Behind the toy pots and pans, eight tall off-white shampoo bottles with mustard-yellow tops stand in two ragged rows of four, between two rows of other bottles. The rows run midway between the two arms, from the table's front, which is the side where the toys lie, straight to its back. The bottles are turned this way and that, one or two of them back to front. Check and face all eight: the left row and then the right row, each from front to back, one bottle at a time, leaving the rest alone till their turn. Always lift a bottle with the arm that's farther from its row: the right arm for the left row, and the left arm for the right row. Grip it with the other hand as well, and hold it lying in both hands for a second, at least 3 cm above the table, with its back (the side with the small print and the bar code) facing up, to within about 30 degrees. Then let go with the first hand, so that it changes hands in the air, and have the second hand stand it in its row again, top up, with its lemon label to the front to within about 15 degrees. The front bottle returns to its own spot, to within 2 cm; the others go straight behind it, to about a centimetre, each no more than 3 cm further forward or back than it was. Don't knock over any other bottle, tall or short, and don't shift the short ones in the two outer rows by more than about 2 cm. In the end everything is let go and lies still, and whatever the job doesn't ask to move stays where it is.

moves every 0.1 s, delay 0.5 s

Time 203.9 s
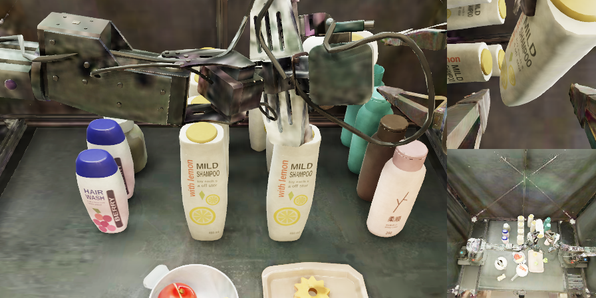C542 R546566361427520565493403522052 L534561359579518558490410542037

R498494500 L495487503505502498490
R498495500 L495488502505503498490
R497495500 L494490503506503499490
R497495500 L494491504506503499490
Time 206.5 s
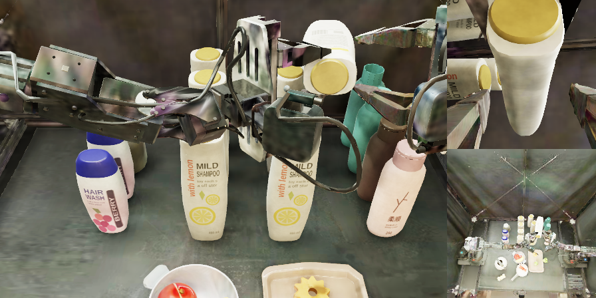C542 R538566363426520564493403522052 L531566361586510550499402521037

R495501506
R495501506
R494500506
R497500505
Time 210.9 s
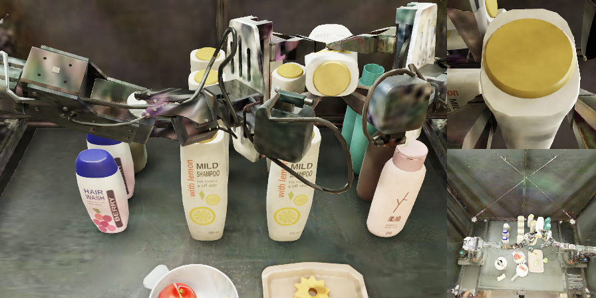C542 R532569367428524565493404527039 L528566361586509550499402521051

R498482499478503507490 L479504494481490497500
R497482500476503508490 L483503496480489497500
R494484502476502508490 L488502500480489498500
R492486503475502509490 L493498503480489497500
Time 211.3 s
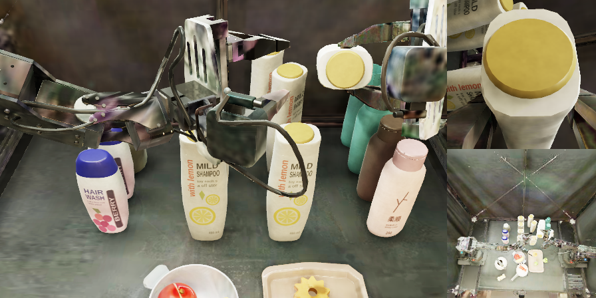C542 R535568366429534561497411546039 L518564358586509551497402521051

R490490506475502509490 L497497506480489497500
R489493508475501509490 L500496507480489497500
R491499511476501509490 L503498511480488497500
R493503514475502510490 L506502514480488498500
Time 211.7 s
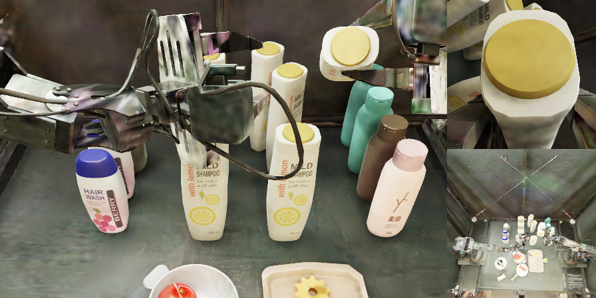C542 R536564366428546553504427568039 L510564357578518560488411543051

R497509516475501510490 L508506519481487499500
R500513518476500510490 L508506521481487500500
R501521519476499511490 L509509522481487500500
R501527518475498512490 L510510523481487499500
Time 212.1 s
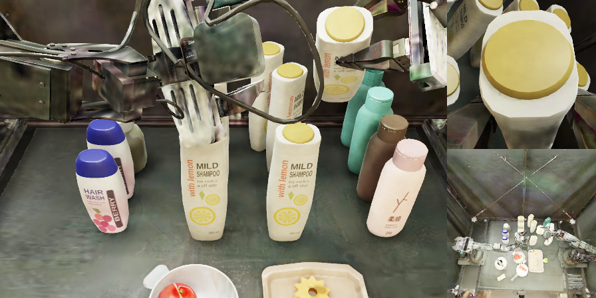C542 R534563368426554540509449586039 L509560360571529564476425561051

R496534513476496511490 L510512523482488499500
R491536509478495510490 L510514522483489499500
R489529504483496508490 L508513517487492500500
R481524501488496506490 L508515515489494500500
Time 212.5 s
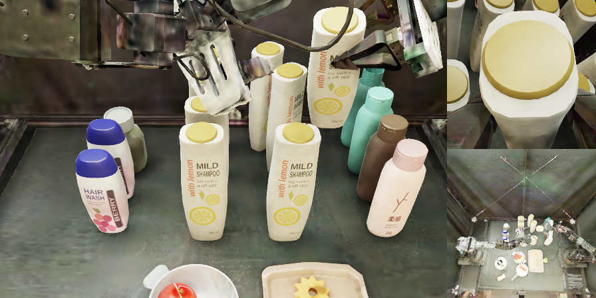C542 R534568374421556524511473596039 L511560367561543567462442572051

R473523500492496504490 L508516515489494500500
R467525498494495503490 L508517517489493499500
R472515496496496503490 L506514514492495500500
R483518498497499503490 L507520516490494499500
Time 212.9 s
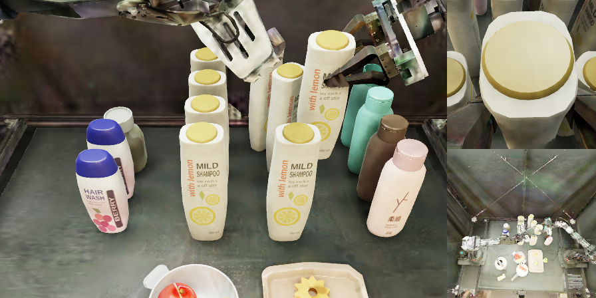C542 R533581378415553506505496600039 L513562374553555564450459576051

R492523501499501504490 L509526518487492499500
R496522501498502503490 L507525518489493499500
R498519499497502502490 L507524517489493499500
R498513499497502502490 L508523513489494499500
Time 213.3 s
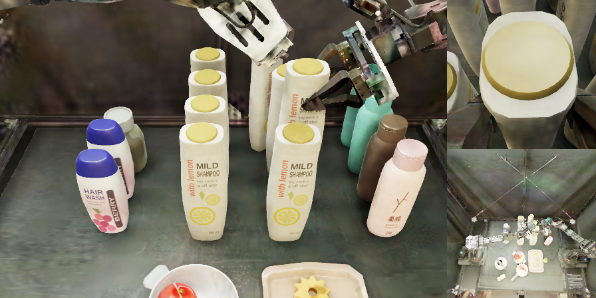C542 R525591377415553497499503600039 L514565379549562561443470577051

R498511499497502502490 L507523512490494500500
R498509499497502502490 L505520512492494500500
R498505498497502502490 L504514508495497500500
R498502498497501502490 L504512506495497500500
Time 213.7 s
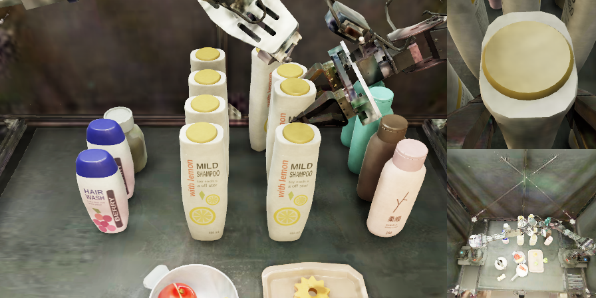C542 R524598378414552498498501600039 L516572384546569556436482575051

R498500498497501502490 L503512505495497500500
R498499498498501502490 L503513506494496500500
R499498498498501502490 L503514506494496499500
R499498498498501502490 L503513506495496499500
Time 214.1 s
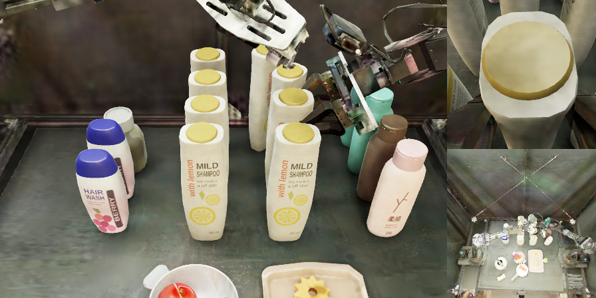C542 R524602378414552498498502600039 L518577388543575551431491572051

R499498498 L503512506495496499500
L502510505496498500500
L502508504
L501506503
